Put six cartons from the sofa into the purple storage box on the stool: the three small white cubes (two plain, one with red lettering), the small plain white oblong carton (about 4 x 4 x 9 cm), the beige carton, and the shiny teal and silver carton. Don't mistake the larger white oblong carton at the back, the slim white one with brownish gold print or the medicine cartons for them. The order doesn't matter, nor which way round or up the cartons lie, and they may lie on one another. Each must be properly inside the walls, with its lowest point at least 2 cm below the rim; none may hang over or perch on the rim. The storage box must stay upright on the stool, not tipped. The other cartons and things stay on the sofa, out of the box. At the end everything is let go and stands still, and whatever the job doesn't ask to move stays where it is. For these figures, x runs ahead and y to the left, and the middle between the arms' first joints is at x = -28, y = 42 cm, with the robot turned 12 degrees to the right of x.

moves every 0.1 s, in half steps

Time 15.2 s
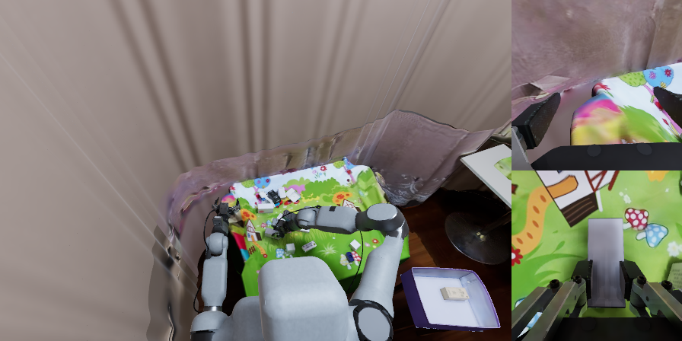C551 R513818393452586514528500596027e612696345 L457783433509528596600500491100e450780269

R499500498500500500474
hold
R499484498
R500466500
R510426499
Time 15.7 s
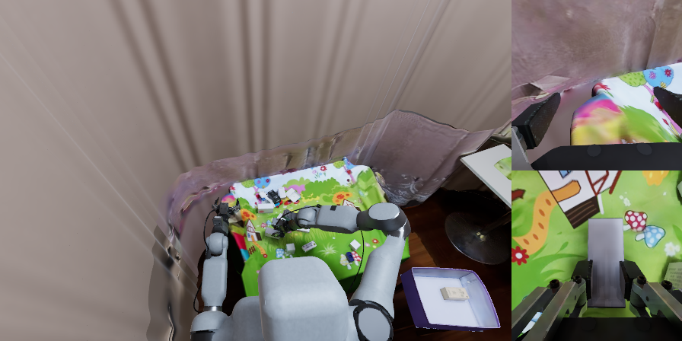C551 R514814392452587514528500596027e615693344 L457783433509528596600500491100e450780269

R519396495
R557402480502508501490
R591424460501514502490
R619466444498526501490e599462400
